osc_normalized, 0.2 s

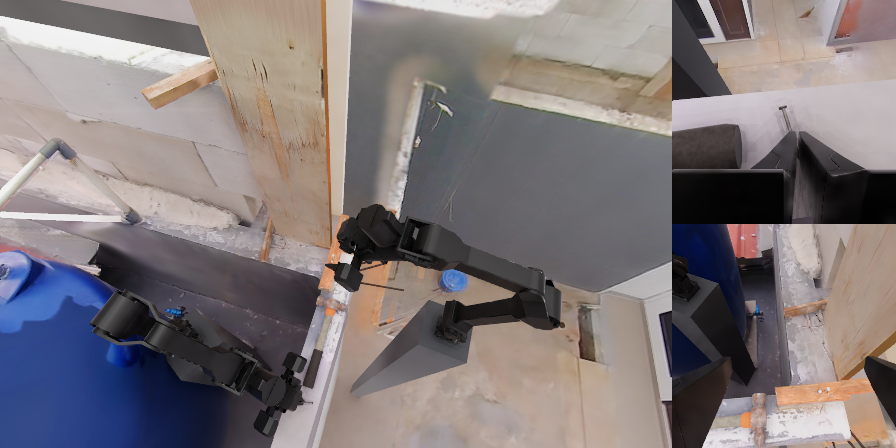R 143 -56 287, 31 69 -65, 92 -40 1, 86. L -162 52 17, -29 -60 -74, -89 45 -1, 1. Camera -176 -35 975, 49 -3 -87, -5 -100 1

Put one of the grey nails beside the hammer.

[0.000, 0.000, 0.000, 0.000, 0.000, 0.000, -1.00, -0.002, 0.002, -0.004, 0.000, 0.000, 0.000, 1.00]
